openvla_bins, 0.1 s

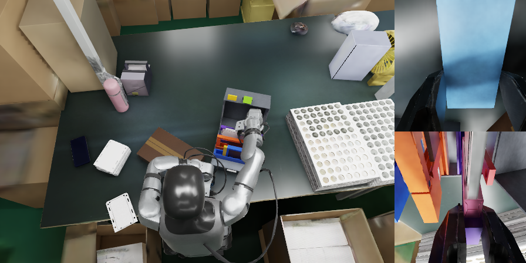R 278 24 1096, 29 48 83, 25 -87 42, 14. L 39 245 1120, 2 51 86, -99 -12 9, 48. Camera 1120, -2 -47 -88

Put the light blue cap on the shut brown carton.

128 129 129 128 128 128 0 128 128 128 128 128 128 127
